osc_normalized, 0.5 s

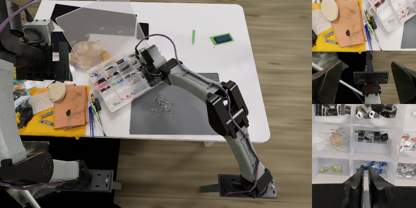R 436 78 35, 45 38 -81, 64 -77 0, 7. L 271 349 314, 46 -1 -89, 1 -100 1, 87. Camera -38 33 814, 42 2 -91, 4 -100 0

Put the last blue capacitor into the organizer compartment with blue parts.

[0.009, 0.004, 0.065, 0.019, -0.014, 0.000, 0.49, 0.000, 0.000, 0.000, 0.000, 0.000, 0.000, -1.00]
